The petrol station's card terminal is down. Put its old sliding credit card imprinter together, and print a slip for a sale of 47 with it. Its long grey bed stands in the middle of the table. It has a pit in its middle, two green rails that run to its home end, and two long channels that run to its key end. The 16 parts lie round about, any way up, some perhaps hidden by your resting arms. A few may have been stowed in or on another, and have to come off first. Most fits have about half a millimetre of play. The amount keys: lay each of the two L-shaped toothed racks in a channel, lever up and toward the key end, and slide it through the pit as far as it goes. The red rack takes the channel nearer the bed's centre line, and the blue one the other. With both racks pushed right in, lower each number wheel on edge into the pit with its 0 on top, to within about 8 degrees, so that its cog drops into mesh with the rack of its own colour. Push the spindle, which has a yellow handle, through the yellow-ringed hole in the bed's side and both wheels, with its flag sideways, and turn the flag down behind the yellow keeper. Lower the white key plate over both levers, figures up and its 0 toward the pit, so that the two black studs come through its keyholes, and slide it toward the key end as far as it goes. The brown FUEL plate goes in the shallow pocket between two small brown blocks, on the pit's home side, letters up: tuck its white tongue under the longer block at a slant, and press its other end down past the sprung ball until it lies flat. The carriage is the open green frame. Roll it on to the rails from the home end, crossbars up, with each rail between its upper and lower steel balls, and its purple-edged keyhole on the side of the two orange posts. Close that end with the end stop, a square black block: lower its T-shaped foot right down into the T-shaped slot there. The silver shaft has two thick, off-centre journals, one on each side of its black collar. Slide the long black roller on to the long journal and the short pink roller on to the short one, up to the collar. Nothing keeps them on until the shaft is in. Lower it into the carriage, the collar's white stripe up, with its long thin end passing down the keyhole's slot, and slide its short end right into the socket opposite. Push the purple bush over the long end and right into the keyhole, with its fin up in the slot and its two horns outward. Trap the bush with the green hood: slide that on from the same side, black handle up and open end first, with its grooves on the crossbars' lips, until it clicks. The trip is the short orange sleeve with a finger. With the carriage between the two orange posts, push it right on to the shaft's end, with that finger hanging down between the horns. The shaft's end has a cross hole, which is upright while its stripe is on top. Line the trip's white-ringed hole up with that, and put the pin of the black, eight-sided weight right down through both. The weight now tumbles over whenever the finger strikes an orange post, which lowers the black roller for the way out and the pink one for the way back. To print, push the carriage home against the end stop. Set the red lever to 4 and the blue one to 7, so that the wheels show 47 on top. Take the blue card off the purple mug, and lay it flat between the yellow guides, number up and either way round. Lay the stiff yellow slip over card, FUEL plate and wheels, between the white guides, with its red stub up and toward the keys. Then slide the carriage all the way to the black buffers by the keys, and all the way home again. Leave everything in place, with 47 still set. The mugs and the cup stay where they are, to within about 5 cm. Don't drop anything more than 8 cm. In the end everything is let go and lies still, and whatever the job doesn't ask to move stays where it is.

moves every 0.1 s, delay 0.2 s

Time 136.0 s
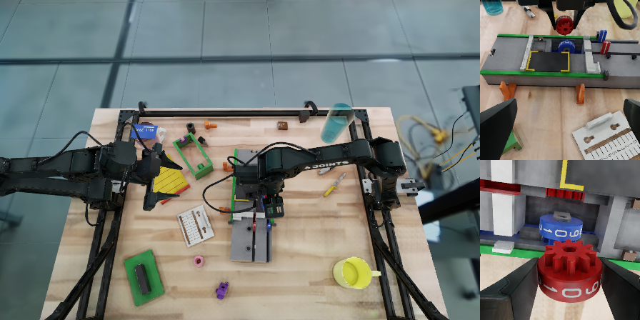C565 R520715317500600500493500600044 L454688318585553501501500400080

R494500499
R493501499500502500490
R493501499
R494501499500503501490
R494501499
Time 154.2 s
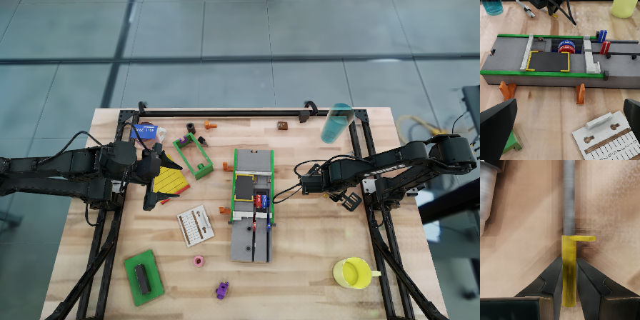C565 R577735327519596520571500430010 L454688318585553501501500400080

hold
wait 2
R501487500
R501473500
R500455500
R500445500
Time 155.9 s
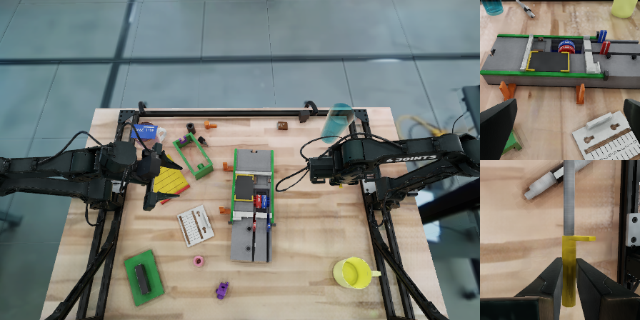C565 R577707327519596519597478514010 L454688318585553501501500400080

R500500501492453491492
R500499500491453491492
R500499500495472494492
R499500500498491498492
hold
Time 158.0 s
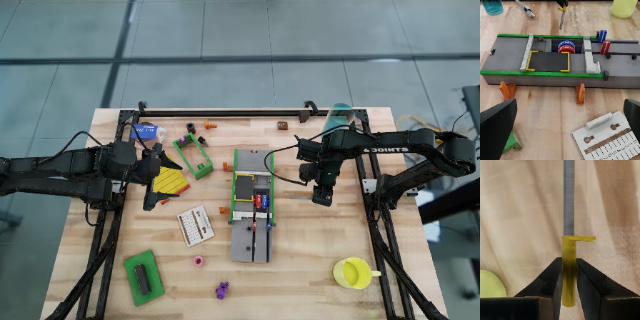C565 R560721314485586451523551583010 L454688318585553501501500400080

R489499499493495515492
R493499500496497509492
R497500500498499504492
hold
hold
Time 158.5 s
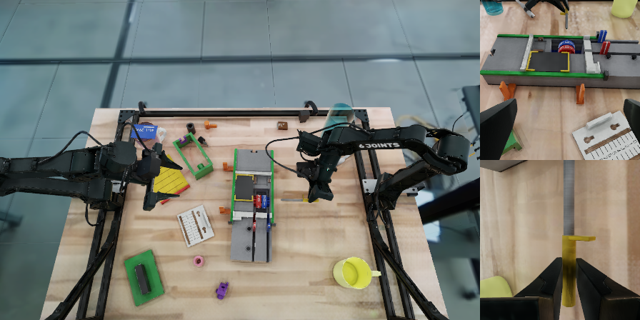C565 R554721313471575440505563577010 L454688318585553501501500400080

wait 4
R495507500
R486521500
R484526500
R491515500
R497503500
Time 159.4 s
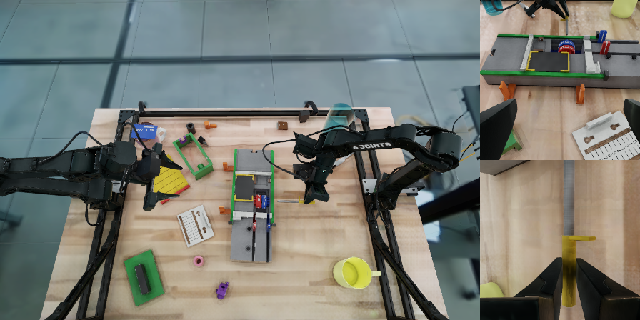C565 R550728313470575440504563577010 L454688318585553501501500400080

hold
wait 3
R498500500
R497500500500500501492
R496500500
R496500500
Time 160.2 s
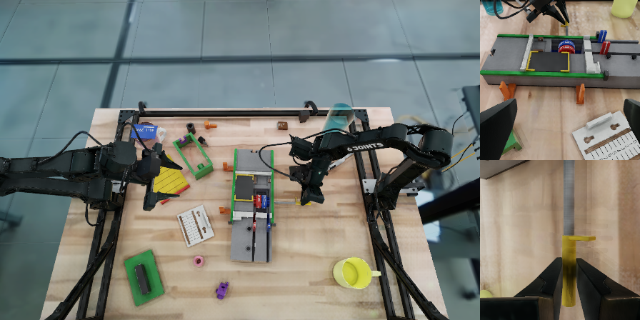C565 R549728313471575440504564577010 L454688318585553501501500400080

R496500500500500501492
R497500500
R497500500
R497500500
R497500500
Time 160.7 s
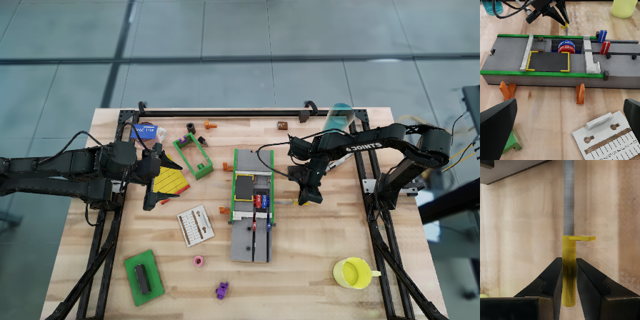C565 R548728313470574440503564577010 L454688318585553501501500400080

R497501500
R497501501
R497500501
R496500500
R496500500
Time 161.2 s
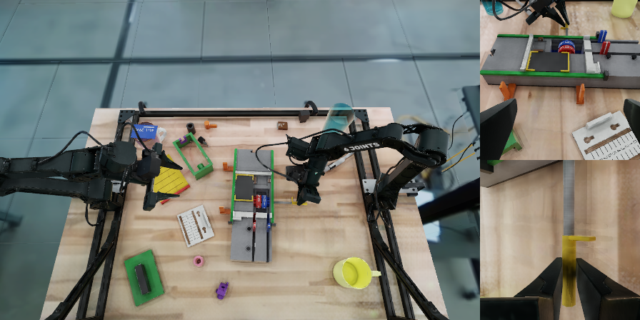C565 R546728313470574440503564577010 L454688318585553501501500400080

R496500500
R496500500
R496500501
R496500500
R496500500
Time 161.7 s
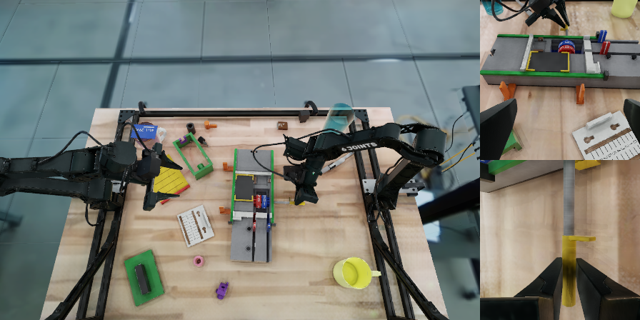C565 R544728313470574440503564577010 L454688318585553501501500400080

R496500500
R496500500
R496500500
R495500501
R496500500
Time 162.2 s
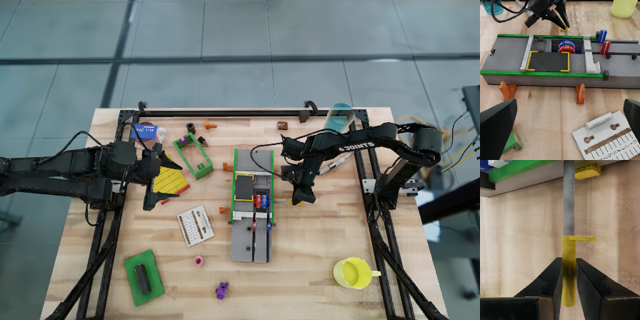C565 R542728313470574440503564577010 L454688318585553501501500400080

R496500500
R496500500
R496500500
R496500500
R496500500
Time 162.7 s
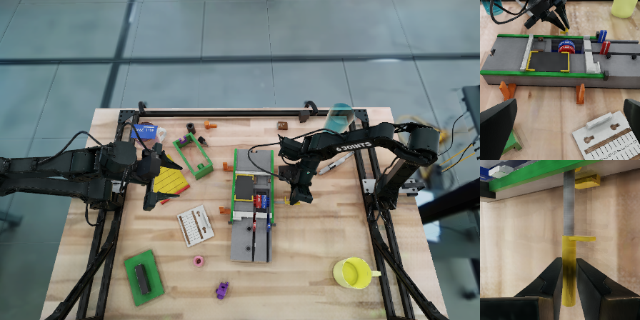C565 R540728314470574440503564577010 L454688318585553501501500400080

R496500501
R496501500
R495500500
R496500500
R496500500
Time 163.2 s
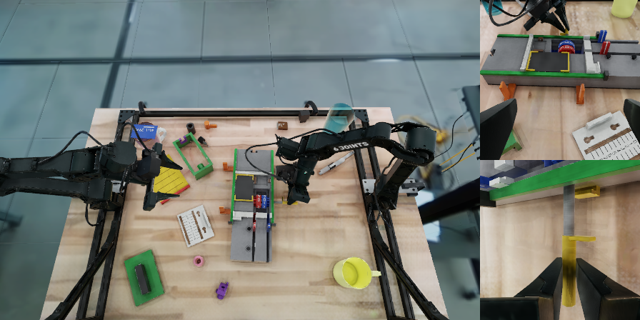C565 R538728314470574440503564577010 L454688318585553501501500400080

R497500500
R497501501
R496500500
R495500501
R496500500
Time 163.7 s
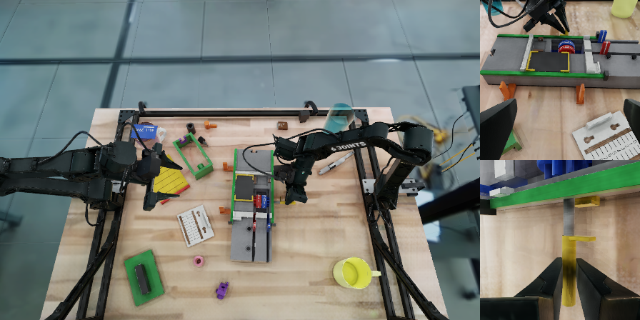C565 R536728314470574440503564577010 L454688318585553501501500400080

R496500500
R495500501
R495500501
R496500500
R497500500
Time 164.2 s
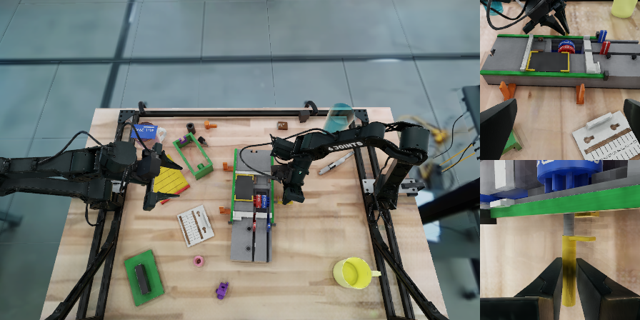C565 R534728314470574440503564577010 L454688318585553501501500400080

R496500500
R496500500
R496500500
R496501500
R495500501
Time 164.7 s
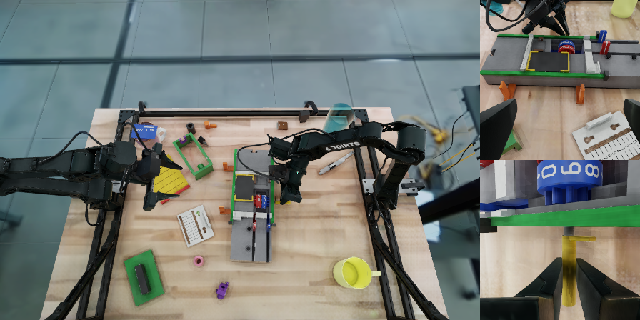C565 R532728314470574440503564577010 L454688318585553501501500400080

R496500500
R496500500
R496500500
R495500501
R495500501
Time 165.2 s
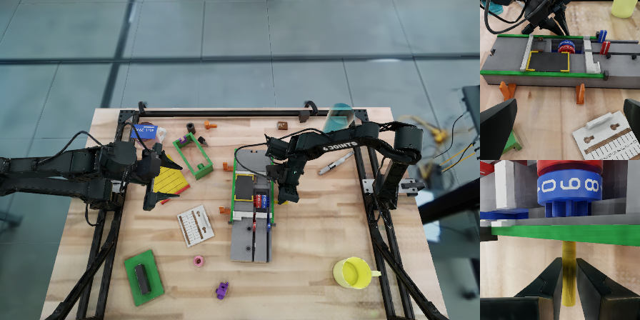C565 R530728314470574440503564577010 L454688318585553501501500400080

R496500500
R500500500
hold
hold
hold
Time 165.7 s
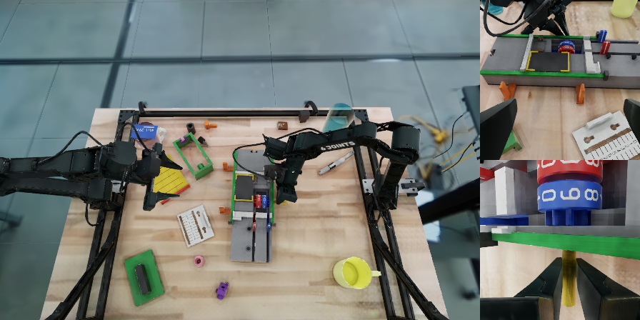C565 R529728314470574440504564577010 L454688318585553501501500400080

R500500500500500500518
R500500500500500500518
R500500500500500500514
hold
hold
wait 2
